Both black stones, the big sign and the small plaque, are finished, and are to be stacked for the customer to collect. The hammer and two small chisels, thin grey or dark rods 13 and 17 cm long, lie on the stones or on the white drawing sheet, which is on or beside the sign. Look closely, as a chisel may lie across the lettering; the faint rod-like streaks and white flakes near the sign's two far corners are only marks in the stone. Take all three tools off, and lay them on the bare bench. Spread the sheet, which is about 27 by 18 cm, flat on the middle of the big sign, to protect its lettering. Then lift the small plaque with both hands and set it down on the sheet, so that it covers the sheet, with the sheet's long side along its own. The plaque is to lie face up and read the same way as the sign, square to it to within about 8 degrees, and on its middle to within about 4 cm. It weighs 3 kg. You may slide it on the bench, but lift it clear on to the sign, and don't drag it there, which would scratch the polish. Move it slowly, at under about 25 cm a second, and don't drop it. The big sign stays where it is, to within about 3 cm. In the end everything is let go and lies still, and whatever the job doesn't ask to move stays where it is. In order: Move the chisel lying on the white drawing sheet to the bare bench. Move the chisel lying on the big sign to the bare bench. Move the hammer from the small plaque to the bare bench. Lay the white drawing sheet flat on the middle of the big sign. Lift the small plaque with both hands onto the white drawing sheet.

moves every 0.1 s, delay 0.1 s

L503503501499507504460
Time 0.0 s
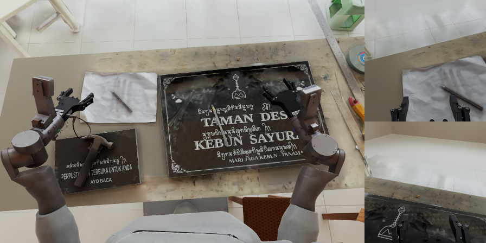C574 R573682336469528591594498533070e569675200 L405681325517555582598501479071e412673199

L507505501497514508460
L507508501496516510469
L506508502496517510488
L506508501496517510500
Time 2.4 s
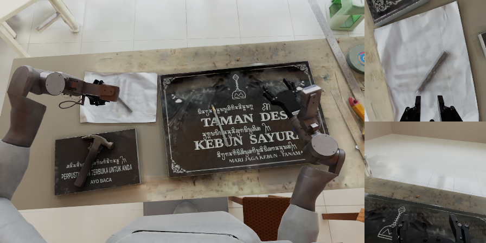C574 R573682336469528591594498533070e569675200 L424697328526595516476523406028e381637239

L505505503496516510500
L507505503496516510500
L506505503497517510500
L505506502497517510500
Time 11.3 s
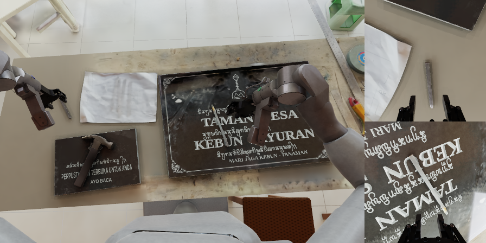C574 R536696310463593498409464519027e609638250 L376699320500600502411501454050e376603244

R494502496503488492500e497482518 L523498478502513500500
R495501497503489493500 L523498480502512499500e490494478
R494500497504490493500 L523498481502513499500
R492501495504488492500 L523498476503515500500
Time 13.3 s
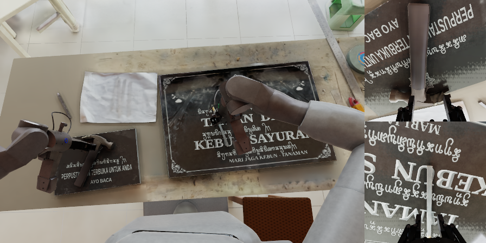C574 R528705304500600499405500468027e597618273 L408699281504599513404500528050e366606210

Re496478506 L506502494
R502498503 L506502495500503500500
L505502494501503500500
L506501495500503500500
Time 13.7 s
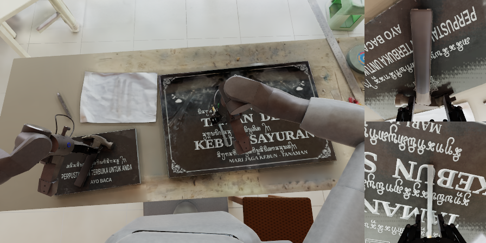C574 R528705305500600500405500468027e597614274 L410700279504599513405500532050e366606209

Re497485504 L504501496
Re497486503 L502500499
R502500502
hold
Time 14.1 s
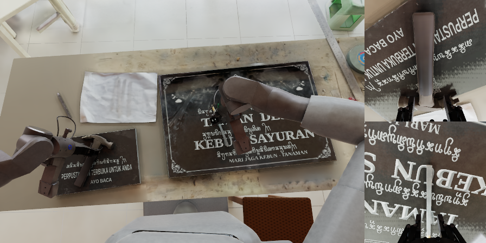C574 R528705304500600500405500468027e596612275 L411700278505599513406500533050e366606209

hold
hold
hold
hold
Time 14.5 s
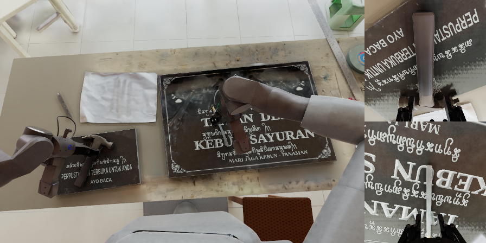C574 R528705304500600499405500468027e596612275 L411700278505599512406500533050e366606209

hold
hold
R501501500 L501503500
R501502500 L502506500
R501503499 L502506500
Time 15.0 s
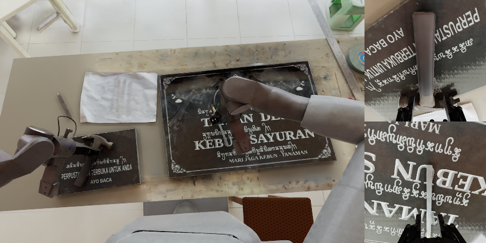C574 R528705305500600500405500468027e596611275 L411701278505599513406500534050e366606209

R501504499e498493502 L500506500
R501504499500499500500e497491502 L499507501
R502502501 L500507500
R501503501 L500507500
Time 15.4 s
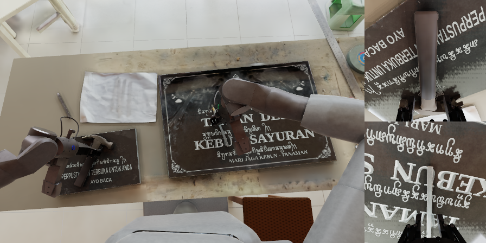C574 R528707304500600500405500467027e595610275 L412703278505599513406500534050e366606211

R501503500 L500507500
R501504499 L500507500500500500500
R501504499 L500507500
R501504499e498496502 L499507500
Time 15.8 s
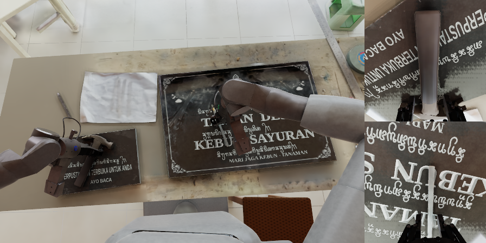C574 R528708305500600500406500467027e595610275 L412706278505599513406500534050e366606212

R500504499e497495502 L499506499
R500503500 L499504499
R500504500 L499502500
R500505500
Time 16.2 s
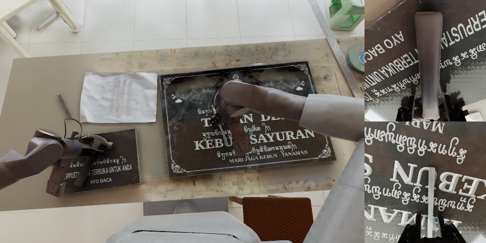C574 R528709305500600500406500467027e594609276 L412707278505599513406500534050e366606213

R500506499
R500500500 L500500500
R500500500
hold
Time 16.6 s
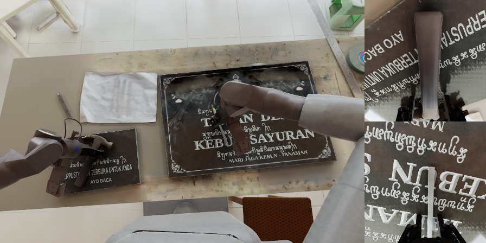C574 R528710305500600500406500467026e594609276 L412707278505599513406500534050e366606213

hold
R500500499500500500486 L500500500500500500479
R500500499500500500486 L500500500500500500479
R500501499500500500491 L500500500500500500487
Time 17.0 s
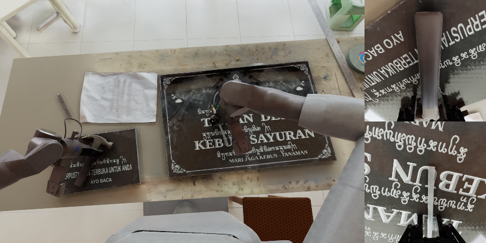C574 R528710305500600500406500467014e594609276 L412707278505599513406500534032e366606213

hold
hold
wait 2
R500502500
R500504500
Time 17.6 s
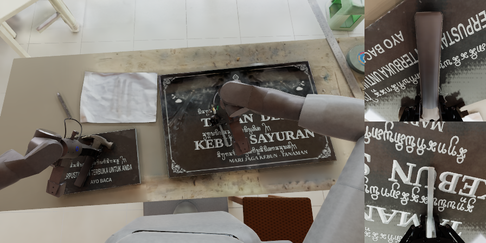C574 R528710305500600500406500467013e594609276 L412707278505599513406500534030e366606213

R500503500500500500487 L500500500500500500470
R501502501500500500487 L500500500500500500470
R501501501500500500492 L500500500500500500473
R501501501500500500492 L500500500500500500473
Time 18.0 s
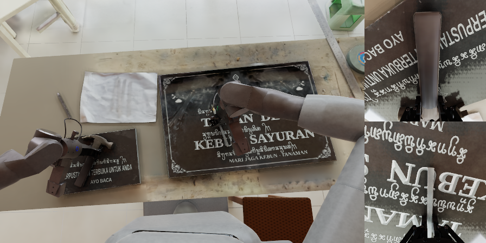C574 R528710304499600500406499467008e594609276 L412707278505599513406500534028e366606211

R501501501500500500492 L500500500500500500473
R501501501
R501501501
R501501501
R501501501
R501501501
R501501501
R501501501
R501501501
R504488499 L491483498500499500490
R506474498 L482467496500497500490
R511476496501506500492 L472473499502493500490
R515487495501512500492 L467488500503492500490
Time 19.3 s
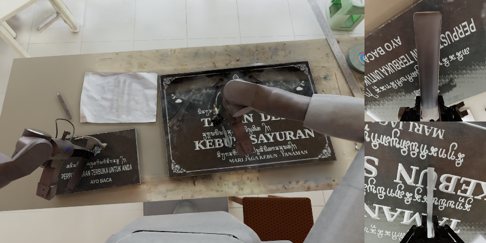C574 R530704303500600500405500470009e597607274 L406700277504599512405500530028e366607205

R517494492500513500492 L465497496501492500490
R519497490500513500492 L464498496501492500490
R521498489500513500492 L463498496501492500490
R521499489500513500492e518492484 L464498495501492500490
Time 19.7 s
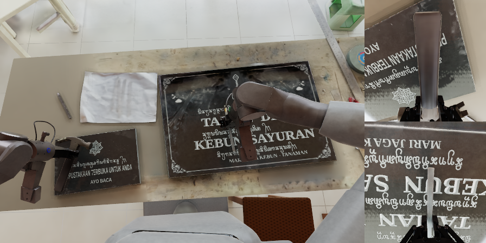C574 R538703299500600500401500489009e604605268 L392700274503599513402500521028e367609196

R521499489500513501492e517491483 L464497495501492500490
R522499489500513501492 L463497495501492500490e503494488
R521499489500513500492 L464498495501492500490e502492492
R521499488500513500492 L463500493500493501490
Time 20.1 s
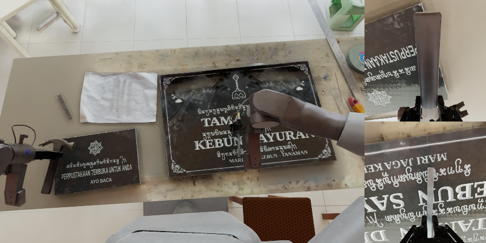C574 R546703294500600500400500507009e611604260 L378699273502599514401501511028e368608190

R521499488500514500492 L462500492500492500490
R521499489499513500492 L464498494500492500490
R521499489499513501492 L463498494500492501490
R522499489500514500492 L463498494501492501490
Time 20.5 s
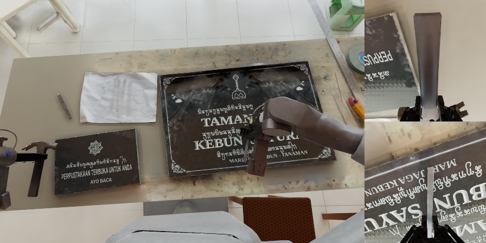C574 R554702289500600500403500526009e617604251 L364699271501599513400500501028e368607189

R521500488500513500492e514499475 L463498494501492500490e500491500
R520500488500513501492 L464501494501492500490e499490503
R522499489500514501492 L462505493500491501490
R520499489500514500492 L467507493500492500490
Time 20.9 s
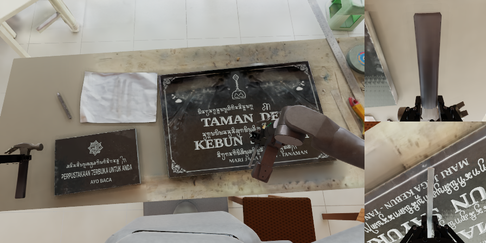C574 R563703284500600500410500544009e622605239 L350700268499599514401500490028e368605189

R524499487500516500492 L479515497500495500490
R528499485500518500492 L488525498
R531500484500520500492 L495524498
R531500483501520500492 L495517498
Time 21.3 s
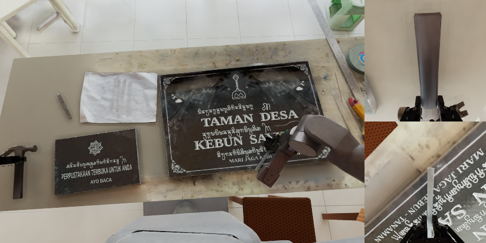C574 R573703278500600500424501565009e626609223 L344708268498599514401500486028e367605193

R532499483501520501492 L496510499
R531499483500521501492 L497506500
R531499485500521500492e498497460 L499502501500500500518
R531499485501520500492e496490464 L499500501501500500518
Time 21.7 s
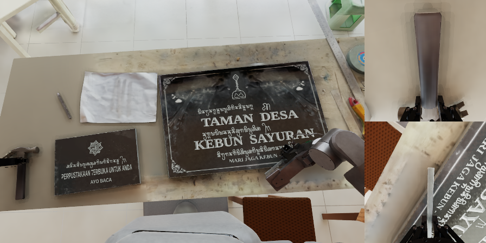C574 R586702271500600500446500584009e625611204 L343711267498599513401500486029e367606194

R533500482500520500492 L499497501501500500516
R533500480499520500492 L499495499
R529501485500518500492e494485476 L502481501
R524501488500516500492e496480485 L505468504
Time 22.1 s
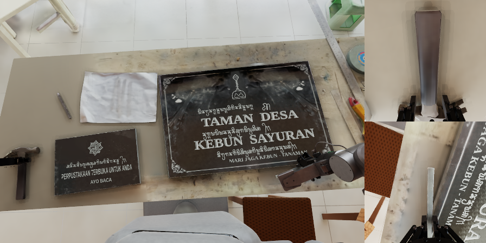C574 R597703264499600501470499595009e623608192 L343709267499599513401500486045e367605194

R522502488499513499492 L506464507e503491491
R521510489499512499492 L516475512499492498491e500495501
R520517490500512500492 L525486513495484495491
R512520492500507500492e502486508 L532494517495485494494
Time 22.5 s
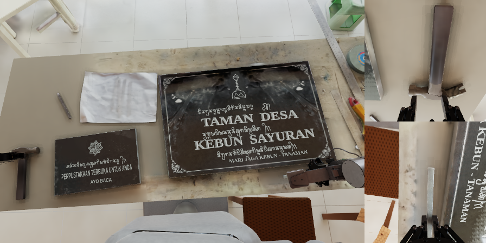C574 R605706260500600501487499599009e622604189 L350698270501599510404504473038e367604193

R505520496e505486516 L531497520497486496500
R502515496 L524499514497490497500
R501511497 L524499514497490497500
R501509499 L528500517496487496500
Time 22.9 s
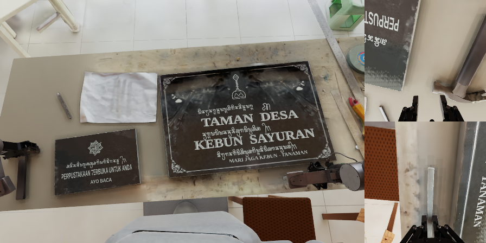C574 R606712258500600500489500599009e623601192 L361698277506600506411508454037e366606199

R501506500 L525500514497490496500
R501504500 L525500514497490496500
R501503501e502495508 L528500516496487496500
R500502501e502494508 L525500515497490497500
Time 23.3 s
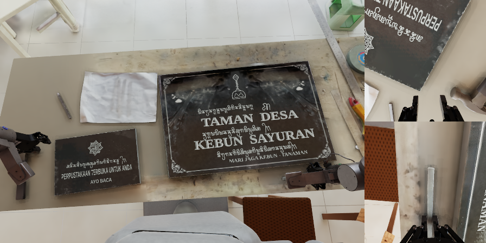C574 R606714258500600501489499599009e623601194 L373698282511599502422510438037e366608204

R501501500499500500516 L525499514498490496500
R500500500500500500515 L529499516497487495500
R500499502500500500512 L526499515497490496500
R500498502 L526499515497490496500
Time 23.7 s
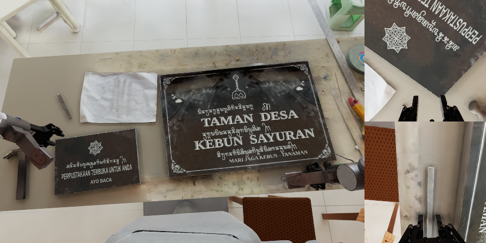C574 R606715258500600500489500599022e623600195 L384698288517599499434511426037e366609211

R501496501 L529499517497487496500
R500496501 L525500514497490497500
R500486501 L526499514497490496500
R499475501e496487489 L529499517497487495500
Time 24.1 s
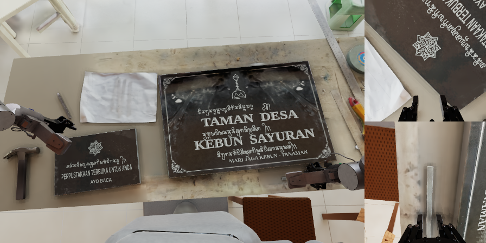C574 R607712258500600499489501599022e623599194 L395698293523597498448510415037e367611217

R500477502e496486491 L524499515497489496500
R501477499 L524499514497489496500
R501473498 L528499517497486496500
R501477501 L525499515498490496500
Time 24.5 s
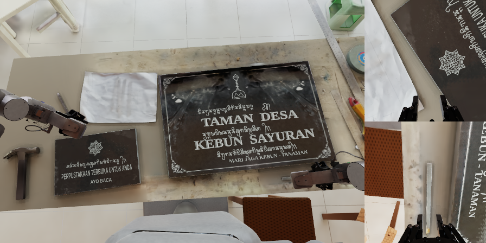C574 R606702258500600499489501599022e621595191 L406698299529596498467508406037e368613223

R500488503e497490498 L526500514497490496500
R500496502e499490503 L529500516496486495500
R501500499 L526499515497489496500
L524501514498489496500
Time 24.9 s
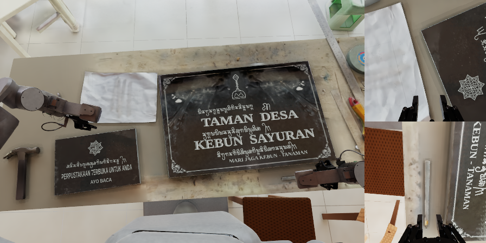C574 R607699258500600500489500599022e620593189 L417698304535594498483505402037e370614229

L524502515497488496500
L523502512497490496500
L515507509499494497500
Re500493503 L508512505499497499500
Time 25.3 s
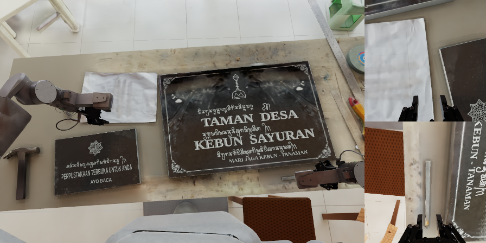C574 R607699258500600500489500599022e620592190 L425699309540592501497502400037e372616233

Re500492503 L505513503499497500500
L504510502
L503508501499499499500
L503507501
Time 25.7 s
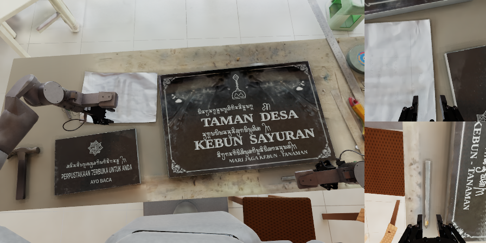C574 R607699258500600500489500599022e620591190 L427703310540592500500501400037e373618235

L503507502500499499500
L502507501e501497504
L502507501500499500500e501496504
L500504501
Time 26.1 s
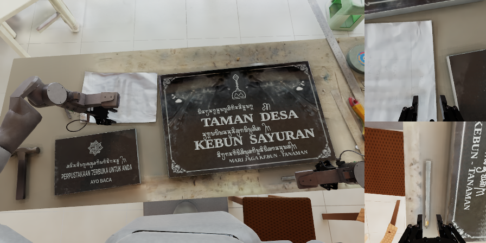C574 R607699258500600500489500599022e620591190 L428706310541591501501501400037e373618236

hold
hold
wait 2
L500503500
L500506500
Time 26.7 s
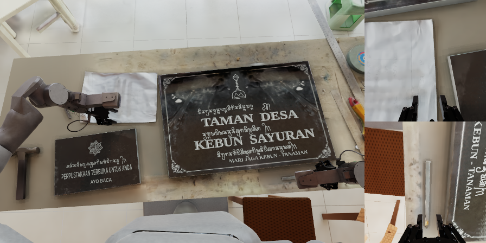C574 R607699258500600500489500599022e620591190 L428706310540592501501501400037e373618237

L501506499
L501506499
L500506499
L500505499
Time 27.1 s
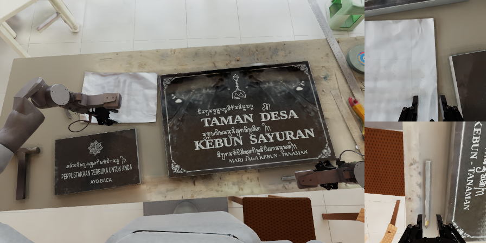C574 R607699258500600500489500599022e620591190 L428708310541591501501501400037e374619237

L500506499
L500507499
L500506499
L500506499
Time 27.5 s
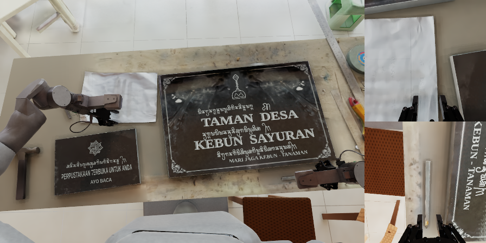C574 R607699258500600500489500599022e620591190 L428710310541591501501501400037e374619238

L500506500
L499507499
L500507499
L500507499
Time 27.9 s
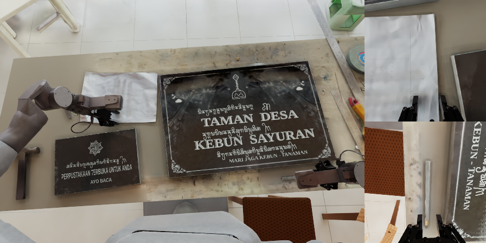C574 R607699258500600500489500599022e620591190 L428712310541591501501501400037e374620238

L500507499
L500500500
L500500500
L500500499
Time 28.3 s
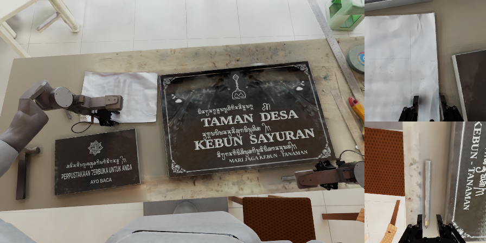C574 R607699258500600500489500599022e620591190 L428713311541591501501501400035e375620238

hold
L500502499500500500480
L500503499500500500480
L500504498500500500487
